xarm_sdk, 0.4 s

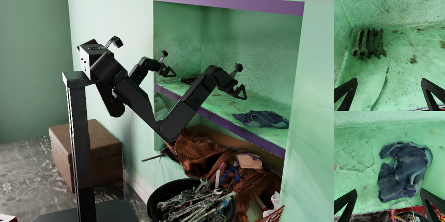R 562 -353 126, 74 1 -67, 2 -100 1, 100. L 480 250 94, 90 1 -45, 0 -100 -1, 99. Camera -327 -1708 626, 35 87 -34, 93 -37 0
right.set_servo_cartesian([562.3, -352.6, 125.6, 179.3, -47.6, 1.7])
right.set_gripper_position(847)
left.set_servo_cartesian([479.8, 249.7, 93.8, -179.3, -63.5, -0.4])
left.set_gripper_position(843)

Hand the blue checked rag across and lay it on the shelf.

right.set_servo_cartesian([589.3, -388.9, 118.5, 179.7, -39.0, -1.1])
right.set_gripper_position(840)
left.set_servo_cartesian([513.0, 251.4, 91.6, -180.2, -60.2, -0.7])
